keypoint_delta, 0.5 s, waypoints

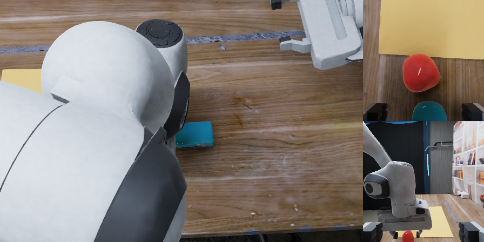R 169 621 549, -98 19 -7, -7 2 100, 77. L -39 830 462, -2 100 -1, -10 1 99, 77. Camera 906, 0 87 50, 100 0 0

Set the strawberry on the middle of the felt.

R500500500500500496500500504 L462494488509500506504500497
